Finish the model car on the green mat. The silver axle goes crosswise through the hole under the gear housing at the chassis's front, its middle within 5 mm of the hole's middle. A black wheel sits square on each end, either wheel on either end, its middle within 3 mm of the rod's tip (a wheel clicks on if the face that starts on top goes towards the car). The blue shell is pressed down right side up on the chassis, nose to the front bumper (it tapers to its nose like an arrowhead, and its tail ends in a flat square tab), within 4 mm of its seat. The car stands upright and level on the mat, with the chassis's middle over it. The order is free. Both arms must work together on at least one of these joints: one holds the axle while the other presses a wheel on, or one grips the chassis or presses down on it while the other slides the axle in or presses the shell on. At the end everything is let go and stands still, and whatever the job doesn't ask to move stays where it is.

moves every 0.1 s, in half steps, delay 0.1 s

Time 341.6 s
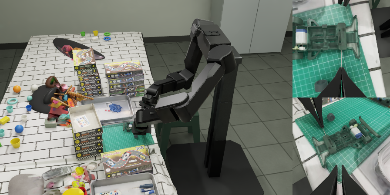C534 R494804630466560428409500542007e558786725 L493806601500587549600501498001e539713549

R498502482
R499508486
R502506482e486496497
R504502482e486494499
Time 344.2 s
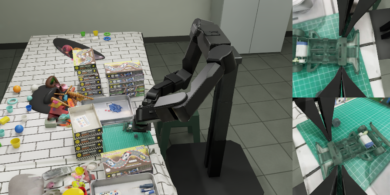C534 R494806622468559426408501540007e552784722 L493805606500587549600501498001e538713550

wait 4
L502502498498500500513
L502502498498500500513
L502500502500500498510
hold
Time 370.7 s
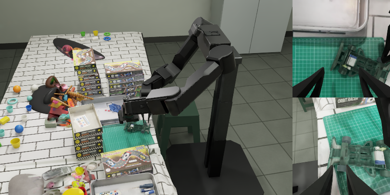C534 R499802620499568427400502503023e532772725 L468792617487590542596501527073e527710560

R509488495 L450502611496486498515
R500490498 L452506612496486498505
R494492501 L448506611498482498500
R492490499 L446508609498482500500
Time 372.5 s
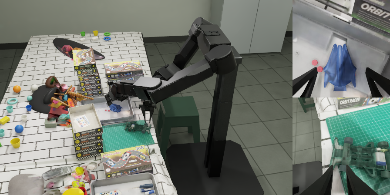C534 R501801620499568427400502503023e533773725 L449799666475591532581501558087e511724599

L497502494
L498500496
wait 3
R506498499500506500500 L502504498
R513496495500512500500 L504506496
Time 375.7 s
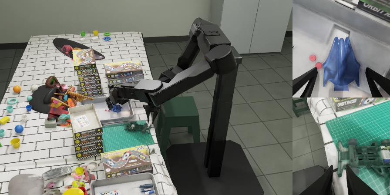C534 R505801618488566426401500516023e541779724 L450804663475591532581501559087e512727597

R499528506 L503512492
R502522504 L502506496
R502522504 L502508496
R502522504 L503508494
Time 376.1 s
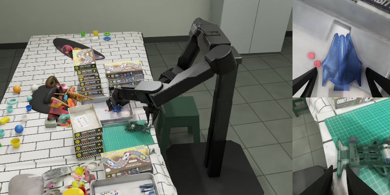C534 R505804618488567426401500516023e542779724 L451805662475591532581501559087e512728597

R501520506 L503508494
R501516506 L502504496
R500510504
R500510504
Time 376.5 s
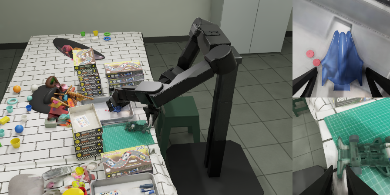C534 R505805618488567426401500516023e542779724 L451806661475591532581501559087e513728596

R500508504
R500504502
hold
hold
R498500502500502500485 L498500500500500500465
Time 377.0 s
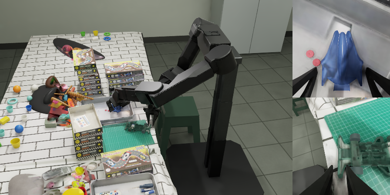C534 R505806618489567427401501516023e542779724 L451806661475591532581501559087e513728596

R498500502500502500485 L498500500500500500465
R500500502500500500493 L498500500500500500478
L498500500500500500485
L498500500500500500486
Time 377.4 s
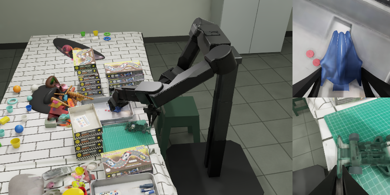C534 R505806618488567427401501516009e542779724 L451806661475591532581501559067e513728596

L498500500500500500486
R496498502 L496494504
R494498501 L493490505
R490498501 L491478507502502500490
R488496501 L491468509502504500490
R486500501 L491448507502514500490
R484500500 L491432505502524502490
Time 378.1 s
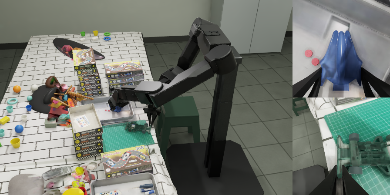C534 R505806618489567427401501516009e542779724 L453805662478592533583500556067e512727596

R482500502 L489426493502530504490
R482500502 L496434479500536504490
R482500500 L502454462498542502490
R480502500 L503466450498548502490
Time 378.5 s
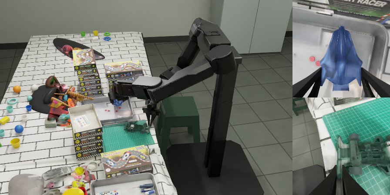C534 R503806618489567427401500516009e541778724 L455794662488591539595499531067e510719595

R482502500 L499478438496546504490
R484504500 L499484434494546503490e494472503
R488504499 L503488438494546503490e493474509
R490504499 L503484452500544502490
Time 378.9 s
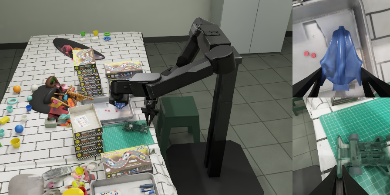C534 R502806618488567427401500516009e539777724 L460793650504593537600500492067e509712595

R494504499 L504476460500550502490
R494504499 L508476465500550502490
R494504499 L514480465498550502490
R494504499 L522486460496556504490
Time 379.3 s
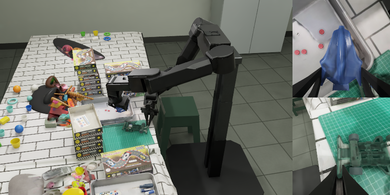C534 R501806618488567427401500516009e539777724 L462792640516593534591500458067e508707597

R498504500 L528486463496558504490
L529488453496558504490
L528490447496556502490
L528490447496554502490
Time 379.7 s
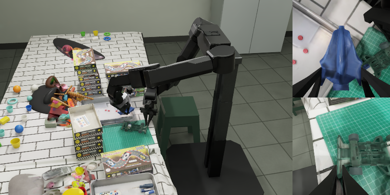C534 R500806618488567427401500516009e538777724 L466791632525594524566501425067e507699597

L529492451496556502490e510484461
L529492453498556502490e513492451
L531500471506550499490
L531508471500556500490
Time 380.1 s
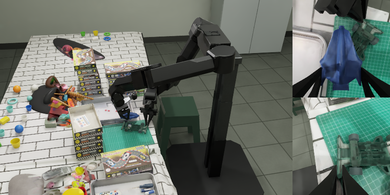C534 R500806618488567427401500516009e538777723 L470790620530595509532500405067e509695591

L530512479500548498490
L522510486500540500490e509518469
L513512487500530500490e512528467
L521520510511520495490
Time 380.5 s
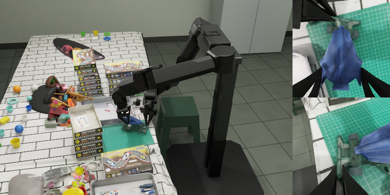C534 R500806618488567427401500516009e538777723 L474793615530595496498497400066e510696588

L519520506502520496490
L514510505500514498490
L510508503500510500490e506522485
Re493496505 L507506507502508498490e508524483
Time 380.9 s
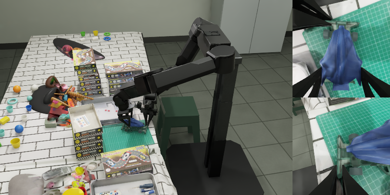C534 R500806618488567427401500516009e538777723 L476796614530595493486497401066e511699585

Re493496505 L512506517508502497490
L505500507
L502494504
L501494506
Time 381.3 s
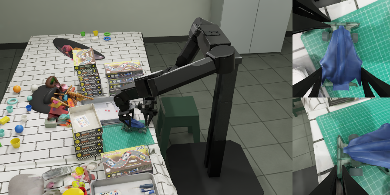C534 R500806618488567427401501517009e538777723 L477797615531595493484498401066e512702584

L500494504
L499496506
L498496502
hold
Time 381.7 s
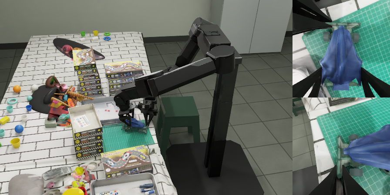C534 R500806618488567427401500516009e538776723 L477797615531595494484499401066e512702584

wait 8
L498504500
L496508500
L494512499500498500490
L492514499
L494512497
L498510502e500516500
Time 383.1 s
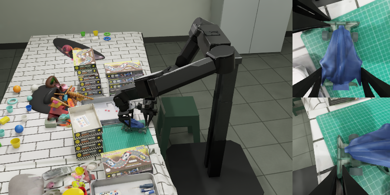C534 R500806618488567427401500516009e538776724 L477797614531595495485499401066e512702583

L498506504e500514500
L500508504
L500508498
L498506498
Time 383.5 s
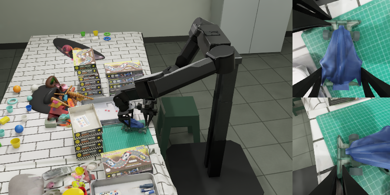C534 R500806618488567427401500516009e538776724 L476798615531595495484500401066e512704583

L500506498
L502504500
hold
hold
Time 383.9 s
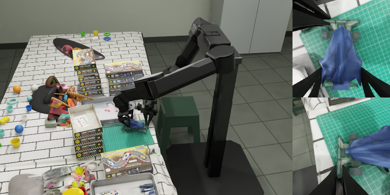C534 R500806618488567427401500516009e538776724 L476799615531595495484500401066e512705583

hold
L500504504
L499508506
L500512504
L500512500
L498510498
L500512500498500504490
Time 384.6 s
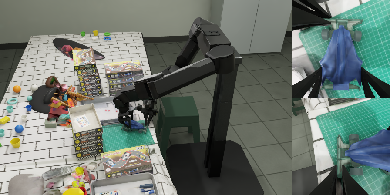C534 R500806618488567427401500516009e538776724 L476800615531595495485499401066e512706584

L498512500499500506490
L502514502501502506490
L502516500501502506490
L502516500501500506490
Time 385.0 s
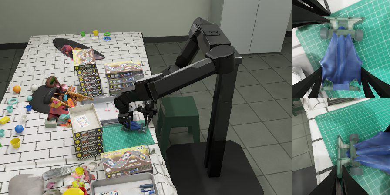C534 R499806618487567427401500517009e538776724 L476802616528596494484499401066e512707584

L502518500501500506490e510520485
L504522500501500508490e510524483
L504522498503500506490
R504500498 L504520498
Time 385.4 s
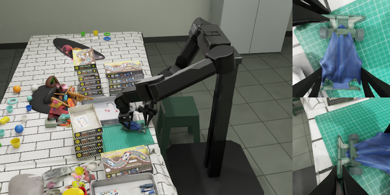C534 R499806618487567427401500517009e538776724 L475802616525597495485499401066e513708582

L504522496
L507522495
L504522496
L504522496
L504520496
R502502498 L504520496
L506522497
L505522494
L505520494
L504520496
L504522496
L506510497
L504498496
L504498496
L504500498
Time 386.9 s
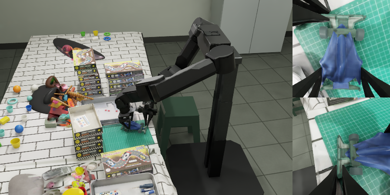C534 R499806618488567427401500517009e538776724 L475802616524597495485499401066e513708582

R502502500500500500513 L504500498500500500515
R502502500500500500513 L504500498500500500515
R500502500500502500510 L504500500500502500512
R494498501
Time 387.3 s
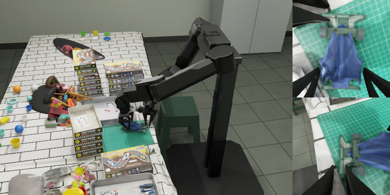C534 R501806618489567427401500516020e538776724 L475802616524597495485499401078e513708582

R496498502
R496498502
hold
R498494502 L498494498
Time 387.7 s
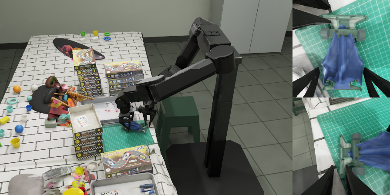C534 R500806618488567427401501516020e538777724 L476802616524597495484499401079e513708581

R498490502 L498490498
R500488502 L498482500
R500482502 L498476498
R500474502 L492460497500498502500
R498468504 L488450495500496504500
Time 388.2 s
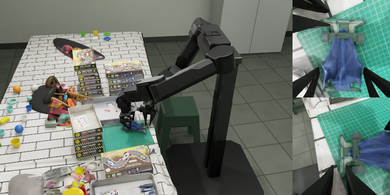C534 R501806618489569428401501516021e538777724 L477801616525597495484499401079e514707580

R495460510 L488440485502490502500
R494456515498504502500 L490436481502484500500
R493454527498510504500 L483432472502480504500
R501458530496512502500 L484436476502482504500
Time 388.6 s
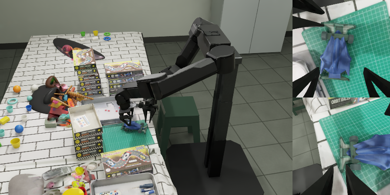C534 R500800620487569429402501519021e538777725 L476791612525597496493498400079e515701576

R505466531496510502500 L488444479502484502500
R502476518498506502500 L491464491502492502500
R498474518498506502500 L492480499e500476504
R498474520498508502500 L495488506e495480508
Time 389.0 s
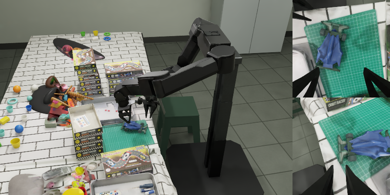C534 R501795625482569429403501525021e542778729 L475784608525597501503500400079e517696572

R500474522498508502500 L492488497
R500478520498506502500 L494492503
R496480518498506504500 L496494504
R496482518500506504500 L494494503
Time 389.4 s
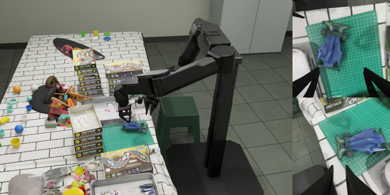C534 R502792627480568430404502529021e544779730 L475783607525597500503499400079e517694573

R498484516500506502500 L496496502
R496482516500506502500
R497484514
R495490512
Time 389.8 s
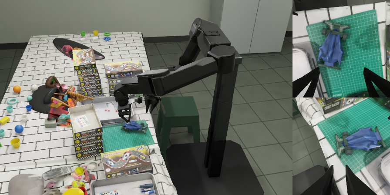C534 R502790629478568430405502532021e545780731 L475782608524597499502499400079e517694573

R495494508
R495496508
R495494506
R495494506
R495496506
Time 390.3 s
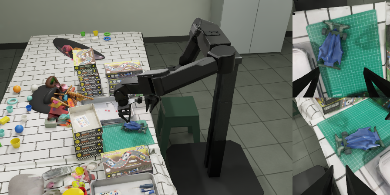C534 R502790630477568430406502533021e546780731 L475782608524597499502499400079e517694573

R496498504
hold
hold
hold
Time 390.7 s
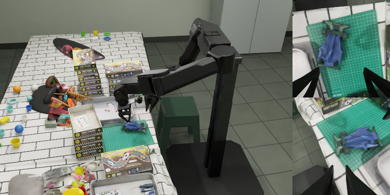C534 R502789631476568430406501533021e546780732 L475782608524597499502499400079e517694573

hold
hold
hold
hold
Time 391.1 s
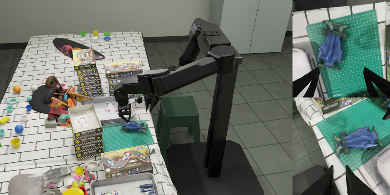C534 R502789631476568430406501533021e546780732 L475782608524597499502499400079e517694573

hold
hold
hold
hold
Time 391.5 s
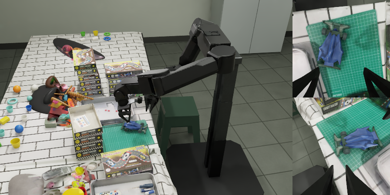C534 R502789631476568430406501533021e546780732 L475782608524597499502499400079e517694573

hold
hold
hold
hold
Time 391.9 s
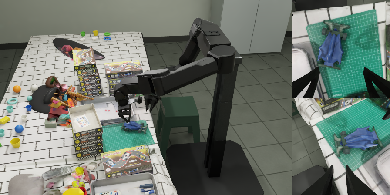C534 R502789631476568430406501533021e546780732 L475782608524597499502499400079e517694573

done
